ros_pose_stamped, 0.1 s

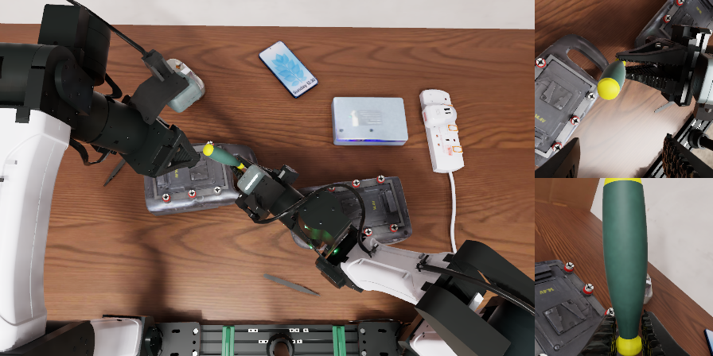R 299 72 184, 67 74 -9, 70 -58 41, 13. L 278 150 299, 9 -51 -85, -68 -66 32, 46. Camera 64 34 792, 33 -1 -94, 0 -100 1
right_pose: {position: {x: 0.2985, y: 0.0720, z: 0.1844}, orientation: {x: -0.596, y: -0.435, z: -0.661, w: 0.137}}
right_gripper: {position: 0.0135}
left_pose: {position: {x: 0.2776, y: 0.1504, z: 0.2990}, orientation: {x: 0.901, y: -0.339, z: 0.139, w: 0.232}}
left_gripper: {position: 0.0464}

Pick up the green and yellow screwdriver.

right_pose: {position: {x: 0.2858, y: 0.0786, z: 0.2011}, orientation: {x: -0.572, y: -0.443, z: -0.673, w: 0.154}}
right_gripper: {position: 0.0000}
left_pose: {position: {x: 0.2809, y: 0.1474, z: 0.3029}, orientation: {x: 0.896, y: -0.351, z: 0.143, w: 0.233}}
left_gripper: {position: 0.0462}
